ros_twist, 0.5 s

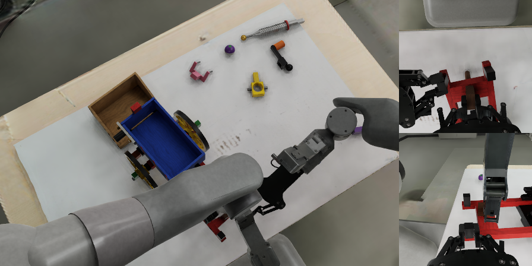R 256 -100 90, -18 95 -27, 98 19 -1, 14. L 283 -49 104, 0 0 -100, -3 100 0, 12. Camera 189 64 1038, 27 -16 -95, -51 -86 0

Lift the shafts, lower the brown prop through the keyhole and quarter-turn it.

right_twist: {linear: {x: 0.001, y: 0.000, z: 0.000}, angular: {x: 0.00, y: 0.00, z: 0.00}}
right_gripper: {position: 0.000}
left_twist: {linear: {x: -0.002, y: -0.002, z: 0.000}, angular: {x: -0.01, y: 0.00, z: -0.66}}
left_gripper: {position: 0.000}
